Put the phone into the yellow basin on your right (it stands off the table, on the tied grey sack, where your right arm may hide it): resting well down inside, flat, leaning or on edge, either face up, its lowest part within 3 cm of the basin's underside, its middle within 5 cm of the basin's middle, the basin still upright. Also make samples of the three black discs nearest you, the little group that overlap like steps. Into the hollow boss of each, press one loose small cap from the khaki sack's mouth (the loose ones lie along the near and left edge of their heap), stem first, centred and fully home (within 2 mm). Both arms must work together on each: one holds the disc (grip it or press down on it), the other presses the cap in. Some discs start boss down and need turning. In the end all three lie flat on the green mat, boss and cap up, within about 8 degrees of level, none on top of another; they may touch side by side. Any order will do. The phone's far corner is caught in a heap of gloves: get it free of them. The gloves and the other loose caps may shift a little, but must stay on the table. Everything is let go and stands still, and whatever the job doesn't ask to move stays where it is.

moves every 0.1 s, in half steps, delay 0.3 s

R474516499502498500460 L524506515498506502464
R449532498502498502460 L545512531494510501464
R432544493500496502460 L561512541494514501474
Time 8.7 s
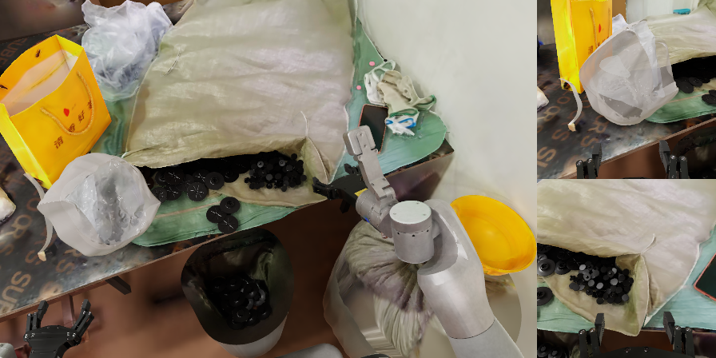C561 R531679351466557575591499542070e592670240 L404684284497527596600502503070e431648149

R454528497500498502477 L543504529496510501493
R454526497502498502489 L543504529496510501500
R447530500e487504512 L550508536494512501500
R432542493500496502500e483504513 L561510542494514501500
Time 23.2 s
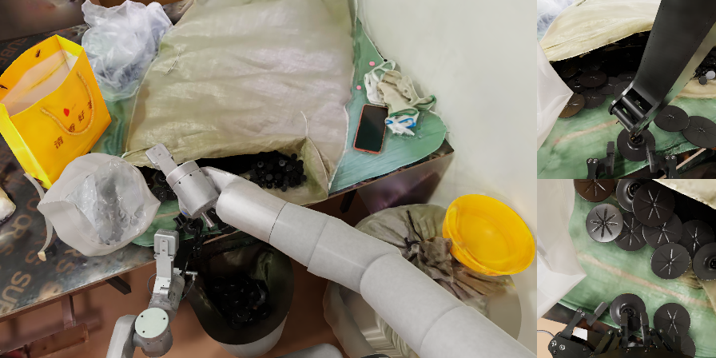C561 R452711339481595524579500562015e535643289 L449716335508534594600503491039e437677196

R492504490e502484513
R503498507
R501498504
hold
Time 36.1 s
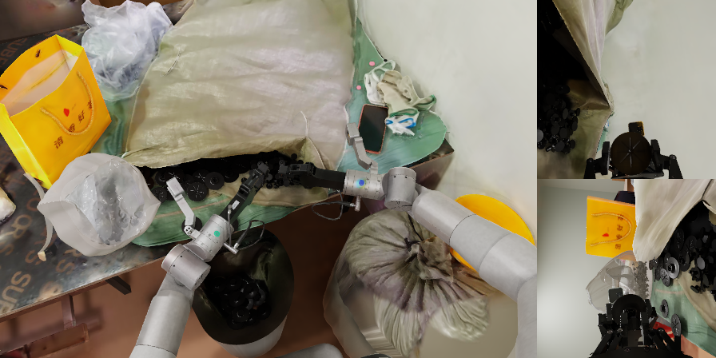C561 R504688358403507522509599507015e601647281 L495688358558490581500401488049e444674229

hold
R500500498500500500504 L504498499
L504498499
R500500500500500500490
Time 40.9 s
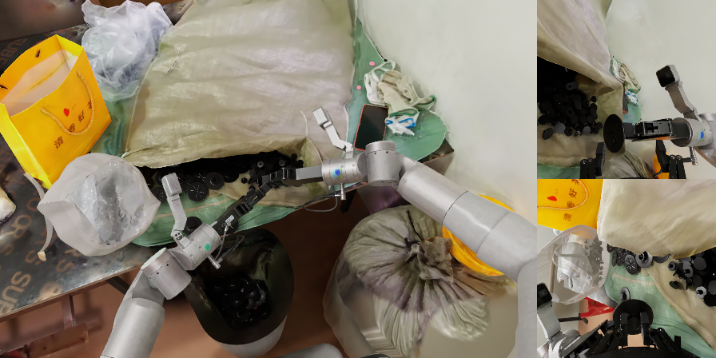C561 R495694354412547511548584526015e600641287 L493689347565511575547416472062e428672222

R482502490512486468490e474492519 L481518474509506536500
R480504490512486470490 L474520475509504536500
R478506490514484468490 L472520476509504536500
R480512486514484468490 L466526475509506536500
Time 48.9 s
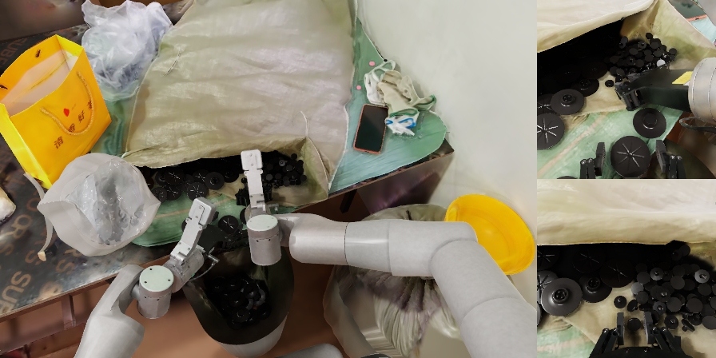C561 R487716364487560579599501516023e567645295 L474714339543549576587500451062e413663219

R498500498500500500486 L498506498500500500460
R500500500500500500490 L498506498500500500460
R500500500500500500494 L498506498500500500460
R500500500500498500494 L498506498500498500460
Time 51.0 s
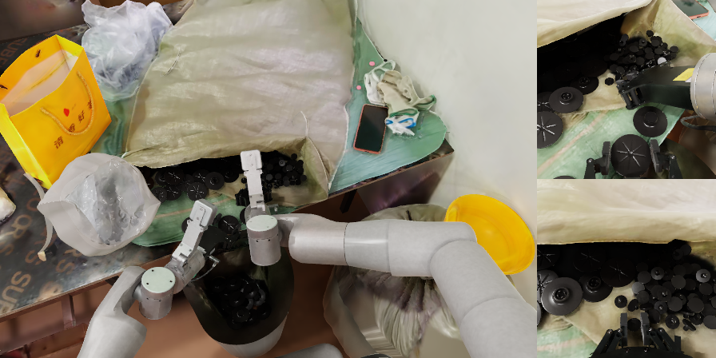C561 R486716363486561578599502517015e569645295 L474715339542549576587500451049e413664219

R519460498492494521490 L508450502500500492490
R520464500486490530490 L512438511502498490490
R532468504485490534490 L522440521500496480490
R536472503485490534490 L531438529498496467490
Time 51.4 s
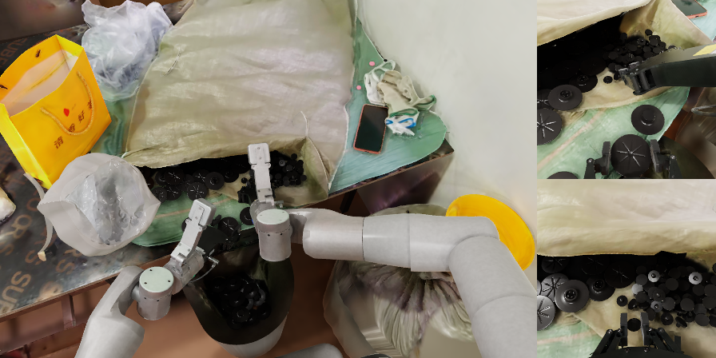C561 R487708361476562574597513520015e578642295 L475712337543550575587497451049e413664219

R535476499484490531490 L536440536495496462490
R535476501484490531490e571492469 L533444539495494462490
R533476500483490533490e563494468 L535442539495492462490
R535482501483492533490 L535446538495492462490
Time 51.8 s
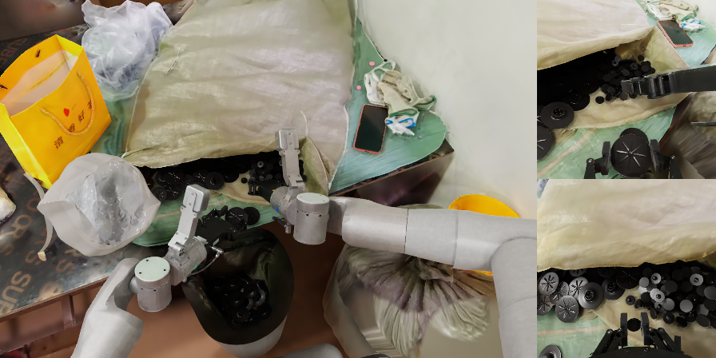C561 R491702361454562564588539525015e593639293 L480703341551544574586478454049e415665220

R531484500484492531490 L532450535495494462490
R530484502484490531490 L528454532495494462490
R528486501484490531490 L522462531495494462490e542518512
R528490501484492531490 L521466529493494462490e545518511
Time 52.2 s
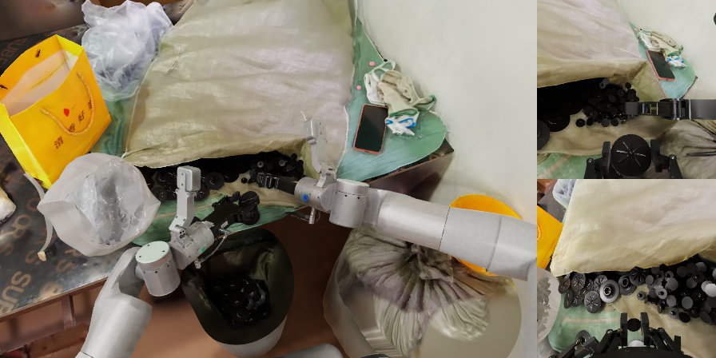C561 R494697360437556554575560526015e603637288 L487695346557535574580456459049e421667224

R522492500484490531490 L516478523491492462490
R522494500484490531490 L512480521493492462490
R522494502484492531490 L509488518493492462490
R520494500483490533490 L505492517493492462490
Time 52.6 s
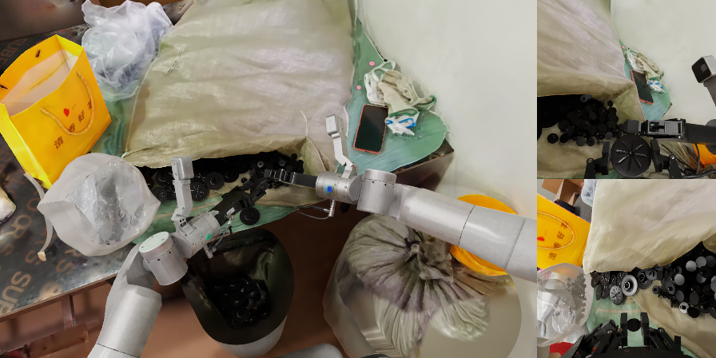C561 R498693359420543542556580524015e608636285 L492689351563524574567434465049e429670226

R517494497483490533490 L501498515493492462490
R515494499481490533490e476530497 L499500514493492462490
R513494498481490533490e469532500 L499502514493492462490
R512496500483490533490 L499500514493492462490
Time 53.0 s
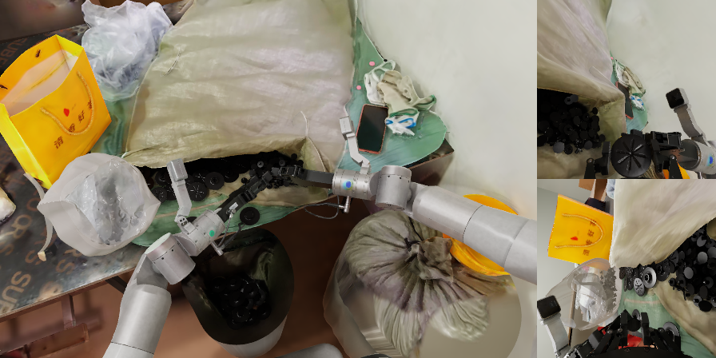C561 R501690358408524530530594516015e607638284 L495687354564509576545415472049e436673227

R508502500490494518490 L499500514491492462490
R502504502 L499500514491494464490
L501502515493494464490
L499502514493492462490
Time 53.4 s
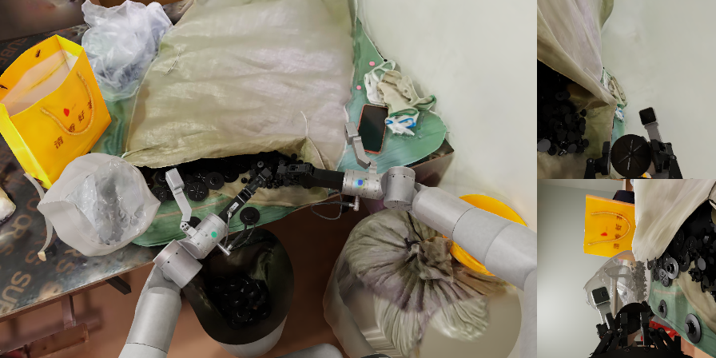C561 R504689358403507522509599507015e602643284 L495688356562497578522405479049e442674228

L501500515491492462490
L501498515491494462490e517496516
L498500510496496479490e502496513
L501500506
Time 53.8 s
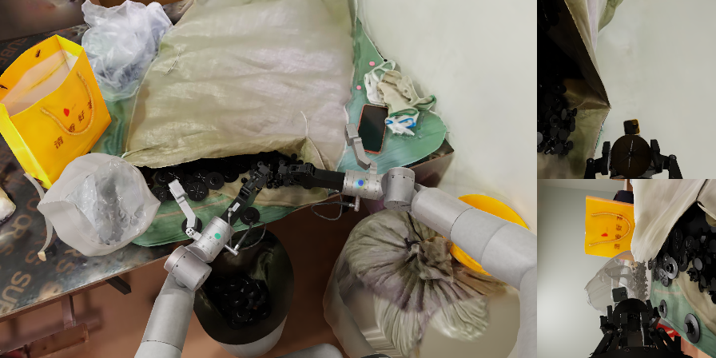C561 R504689358403507522509599507015e601643285 L496689358557486581496401485049e448675230

L497492506
L495494505
L495494505
L497496504
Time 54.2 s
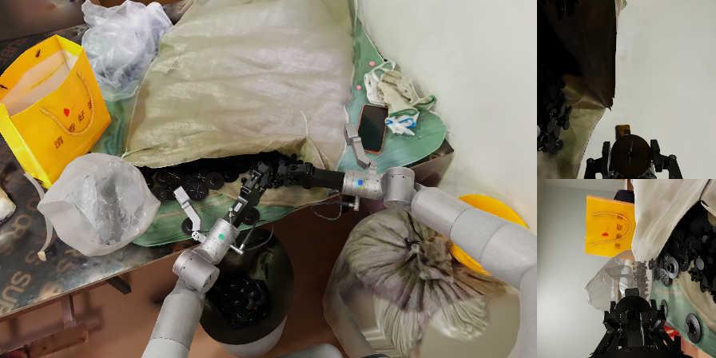C561 R504688358403507521509599507015e601643285 L496689359555482582487402488049e449674231

hold
hold
hold
R495500503499496494490
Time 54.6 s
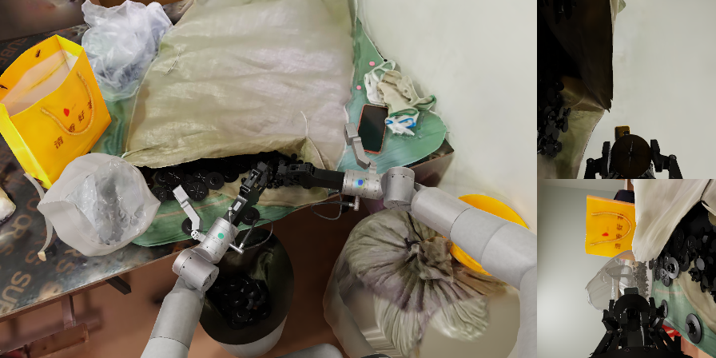C561 R504688358403507521509599507015e601643285 L496689359554482582487402487049e449674232

R489498504498492487490
R485496505500494492490
R481496502
R482502500
R482504499
R488502498
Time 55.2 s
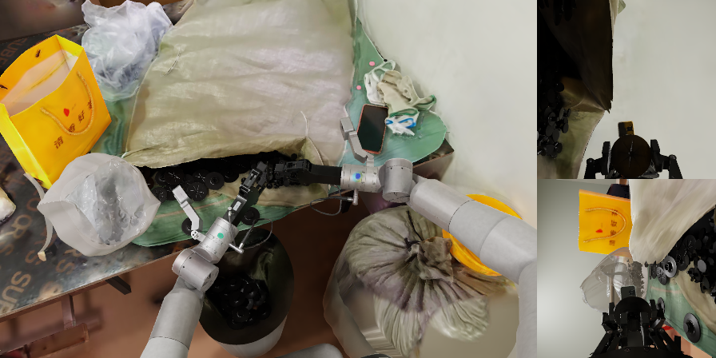C561 R501688359402513518514599507015e600642287 L496689360554482582487402487049e449674232

R488502500
R486504499
R488504500
R491502496 L504498499
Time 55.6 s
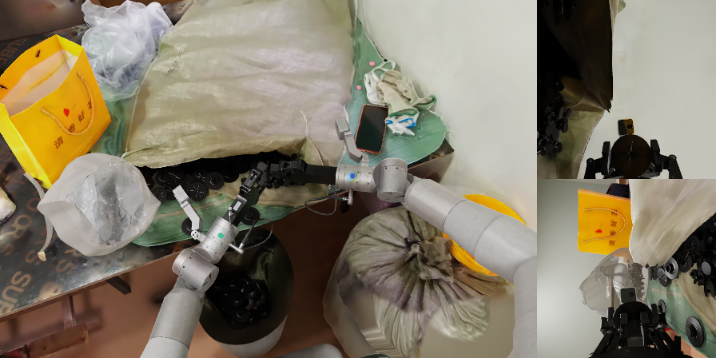C561 R499688359402512518514599507015e599642287 L496689360554482582487402487049e449674232

R494500497 L507498497
R494500497 L507498497
R494500497 L507496497
R494500497 L507496497
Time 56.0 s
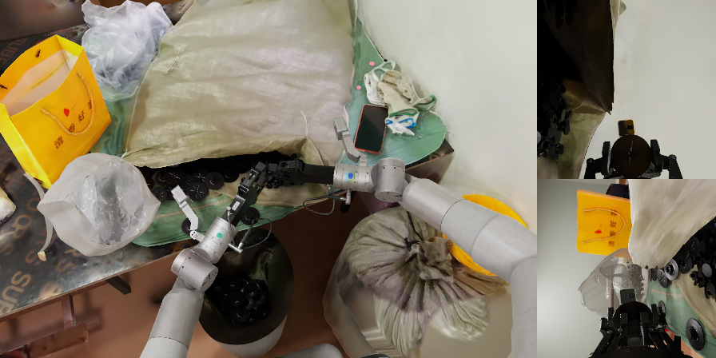C561 R498689359403513518514599507015e598643287 L495689360553482583487402487049e449674232

R494500497 L507498497
R495500495 L507498497
R494500497 L507498497
R494500497 L507498497500502500514
R494500497 L507498497500502500514
R494500497 L507496497500500498513
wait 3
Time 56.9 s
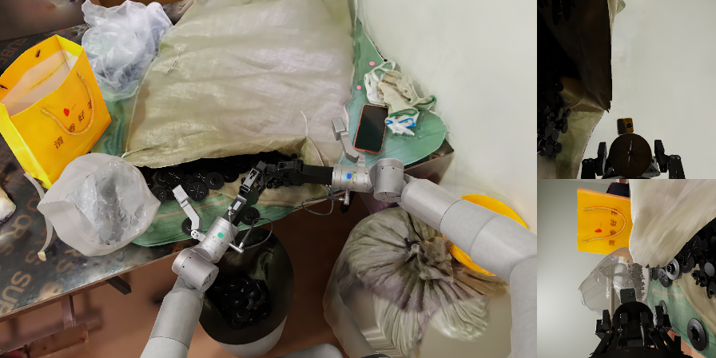C561 R497689359402512518514599507015e598643287 L496688360554482582487402487061e449674232

hold
L483504503
L469506504
R508500500 L472502488501500516500
R516498499 L483496474504502533500
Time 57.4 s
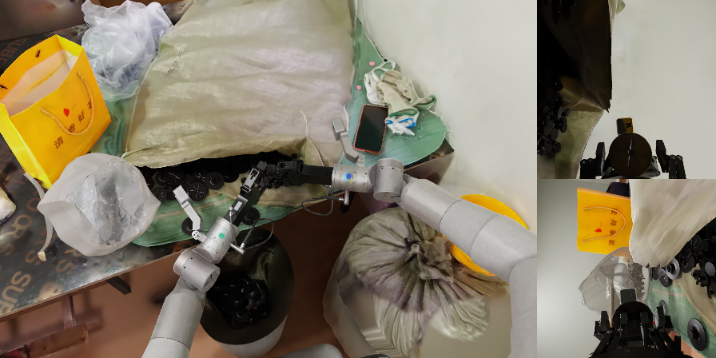C561 R497689359402512518514599507015e598643287 L496688359554482582486402487062e448674231

R503504493507496485490 L493490464506504540500e447506457
R486510487512490472490 L497492463506504540500e447502459
R474502487514486468490 L499492461506504540500
R475500491515484466490 L497492461505502538500
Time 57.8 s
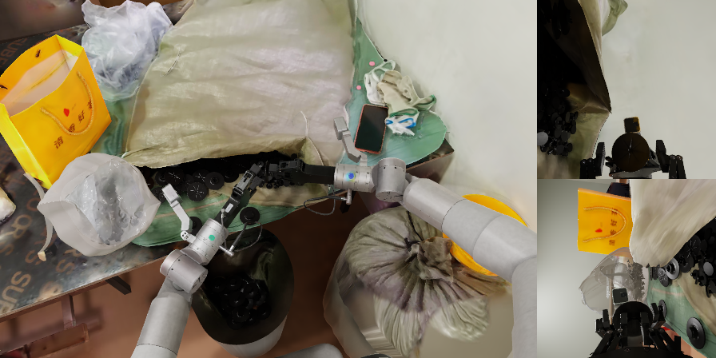C561 R499690358403517517519598508015e599641288 L491689356556491582505401486062e443675226

R474500489515484466490 L497494461505502538500
R474498489517486467490 L497494461505504538500
R472500486517486467490 L496492460505504538500
R472502486515484466490 L493492462506504540500
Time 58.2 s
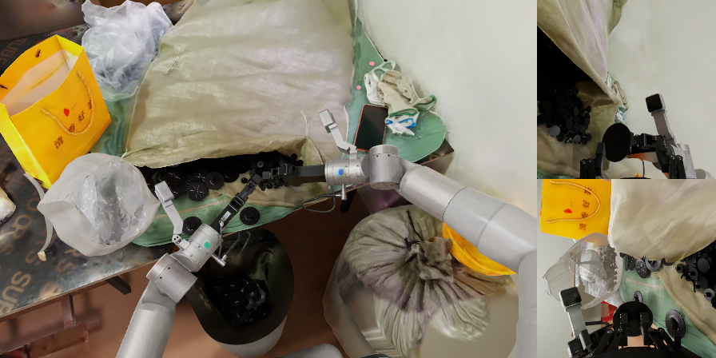C561 R495692356408537511538591519015e599637290 L490687350558503581528406483062e435675220

R468500486514484468490 L486494458506504540500
R466500485514484468490e468494520 L478496457505504538500
R465504483515484466490e462496519 L464500456505502538500
R461506482514484468490 L456502455504502540500
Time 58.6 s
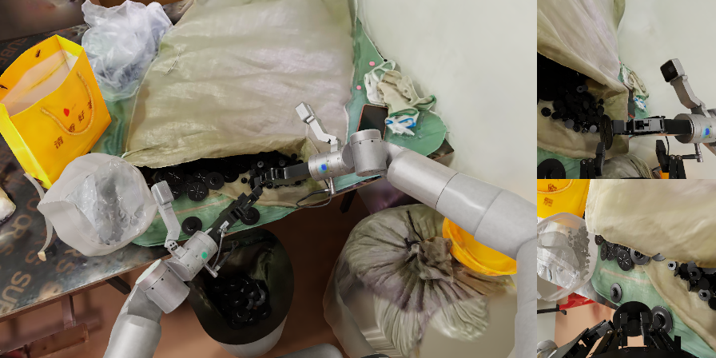C561 R490695354421561507559573534015e595633295 L488686342557517580556420478062e426672213

R459508480514484470490 L448504455505504538500
R463512483514486470490 L443502456505504536500
R470506486508490481490 L455504469503502525500e471480470
R469508484508490481490 L455504471501502525500e474480468
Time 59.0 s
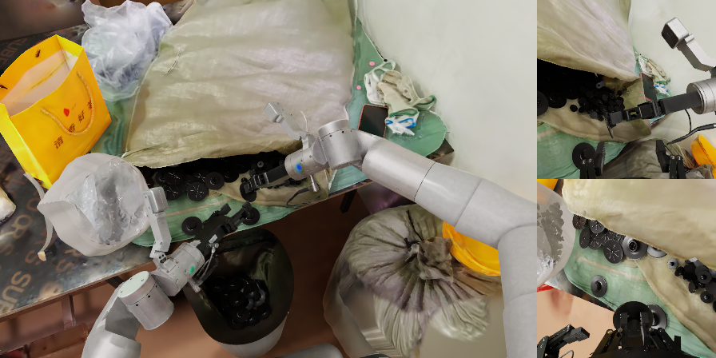C561 R485698351437578507571553547015e588632298 L479686333552529580575438474062e417668207

R472518484511490474490 L446504465502502529500
R469512480508488479490 L448502472503500525500
R465512481508488479490 L449504468503500525500
R468520486511490474490 L444506463504502529500
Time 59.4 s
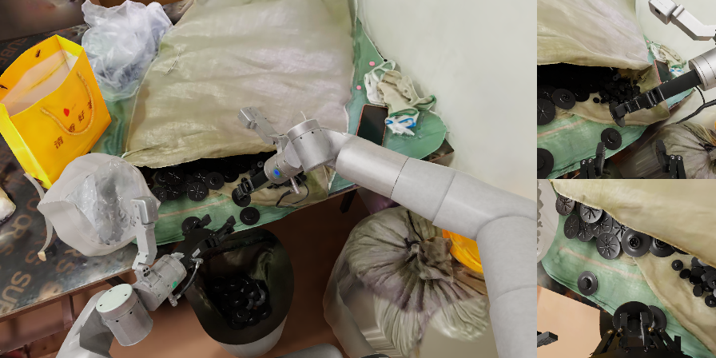C561 R480701348452587510576536555015e579630302 L469687327546537580585455472062e409662200

R465516479508490481490 L451504470503502525500
R465516479508490481490 L451504468503502525500
R471522484509490473490e426482504 L442504464504500529500
R467518479508488479490e432480503 L451504470501500525500
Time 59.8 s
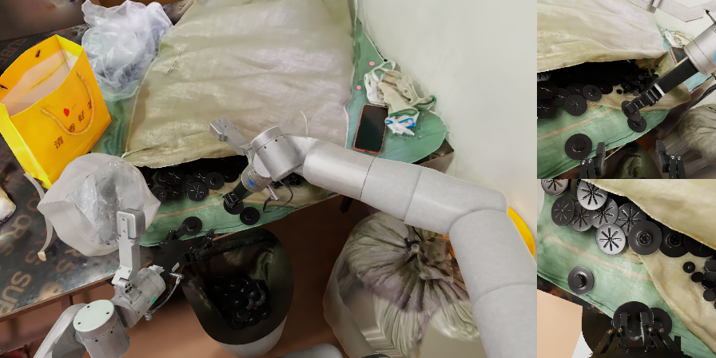C561 R474704345465593512576521562015e567629303 L459688320540543581591472470062e402655194

R476512489507492485490 L459504472502502523500
R487516495504496489490 L458502474502502521500
R487518493503496493490 L460504474502500519500
R489514494503496494490 L469504480501500516500
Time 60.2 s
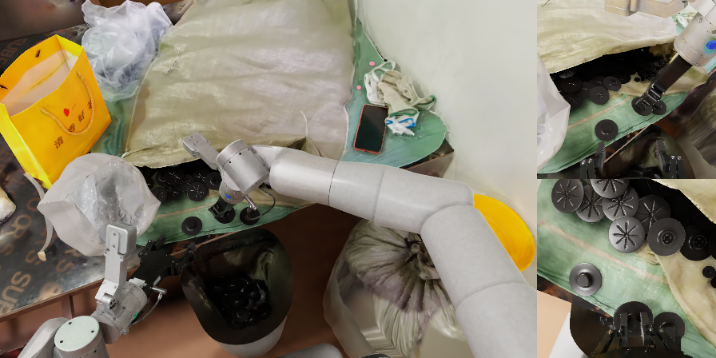C561 R470708343478596516574506567015e557627304 L449688315532547582594489469062e397646189

R493510493 L482504486500502510500
R495516493e486492499 L491500494
R498520498e488492500 Le503504494
R500518502 Le505508497
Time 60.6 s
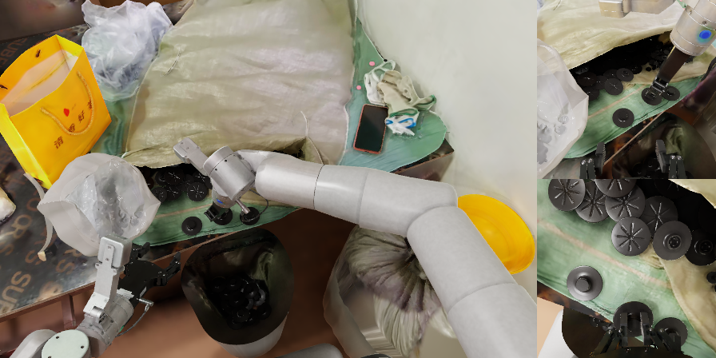C561 R469710342482597518573501569015e552627303 L444689311528550582595498469062e394640186

R500514502
R498514498
R501514496
R499512496
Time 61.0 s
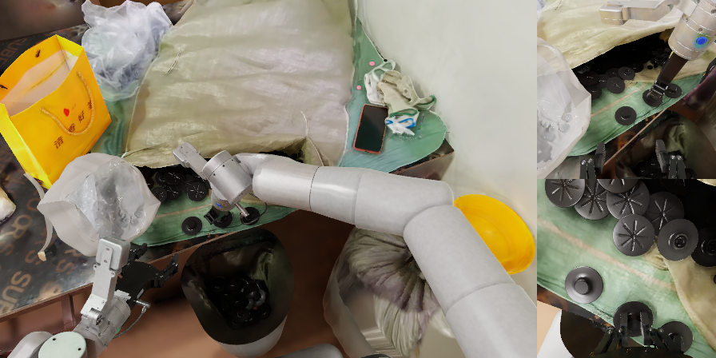C561 R468713342482597518572501569015e551626303 L443689310527550582595500469062e394639185

R499512496
R498512498
R500508498e492494500
R500504498e494492501
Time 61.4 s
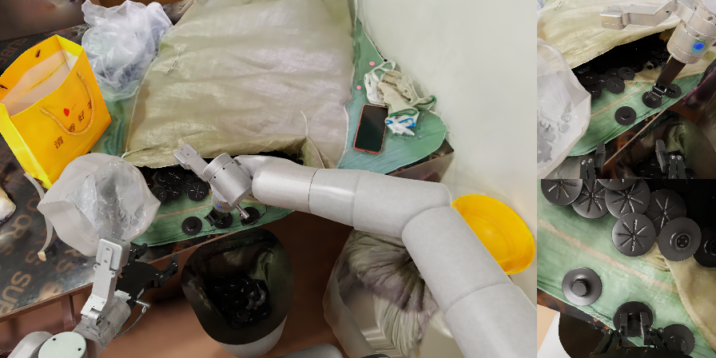C561 R468715342482597518572501569015e550627303 L443689310527550582595500468062e394640185

hold
hold
R498500498
R498502498
